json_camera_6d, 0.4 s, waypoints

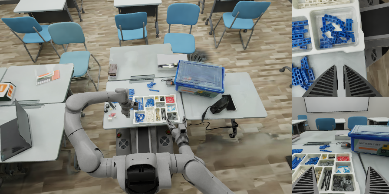R 219 158 1205, -6 -59 80, 100 -6 4, 119. L -141 158 1344, 3 54 84, -7 84 -54, 15. Camera 1271, -3 -53 -85
{"right": {"position": [0.219, 0.158, 1.205], "rotation": [-0.027, -0.804, -0.594, 0.998, -0.061, 0.036], "gripper": 0.119}, "left": {"position": [-0.141, 0.158, 1.344], "rotation": [0.997, 0.041, -0.061, -0.067, 0.839, -0.541], "gripper": 0.015}}

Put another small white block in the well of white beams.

{"right": {"position": [0.219, 0.158, 1.205], "rotation": [-0.027, -0.804, -0.594, 0.998, -0.061, 0.036], "gripper": 0.119}, "left": {"position": [-0.259, 0.153, 1.354], "rotation": [0.994, -0.100, 0.033, 0.102, 0.839, -0.534], "gripper": 0.016}}
